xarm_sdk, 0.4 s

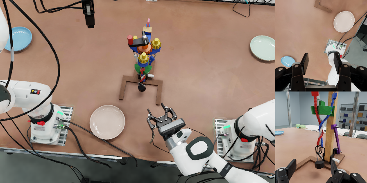R 52 -54 179, 87 48 -15, 48 -88 0, 73. L 206 218 604, -1 12 -99, -97 -26 -2, 54. Camera -283 21 1153, 39 2 -92, 8 -100 1
right.set_servo_cartesian([52.4, -53.6, 179.5, 179.5, -81.6, 29.4])
right.set_gripper_position(707)
left.set_servo_cartesian([205.8, 217.7, 604.2, -178.7, 6.6, -75.0])
left.set_gripper_position(525)

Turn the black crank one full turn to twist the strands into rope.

right.set_servo_cartesian([52.4, -53.5, 179.4, 179.5, -81.7, 29.4])
right.set_gripper_position(701)
left.set_servo_cartesian([195.9, 219.8, 599.6, -180.1, 5.3, -76.2])
left.set_gripper_position(523)
